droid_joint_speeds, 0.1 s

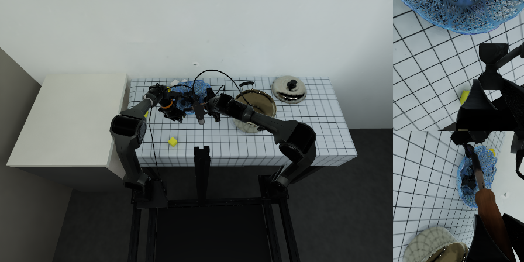R joints 50 96 -77 -25 44 -44, 321 -6 247, 56 24 -80, 75 26 60, 30. L joints -17 106 -72 -16 57 15, 333 144 113, -1 -27 -96, -40 -88 25, 33. Camera -197 43 1008, 46 1 -89, -3 -100 -2

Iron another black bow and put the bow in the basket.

[-0.02, 0.00, 0.00, 0.01, -0.01, -0.02, 1.00, 0.00, 0.00, 0.00, 0.00, 0.00, 0.00, 1.00]
